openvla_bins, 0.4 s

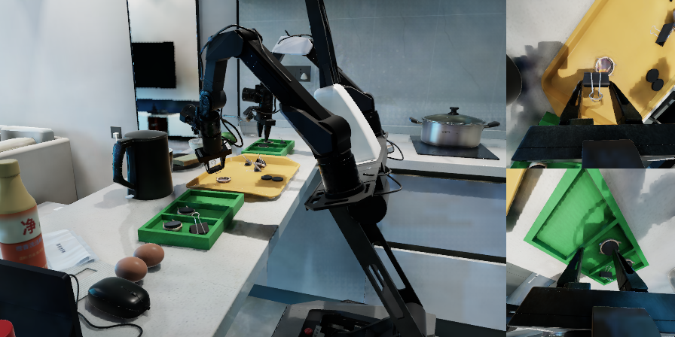R 45 -138 1582, -6 93 36, -46 -34 82, 47. L -119 0 1170, 1 72 70, 91 -30 29, 41. Camera 389, 0 -96 -28

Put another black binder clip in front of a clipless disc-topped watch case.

128 135 97 137 176 160 130 130 138 92 130 120 136 78
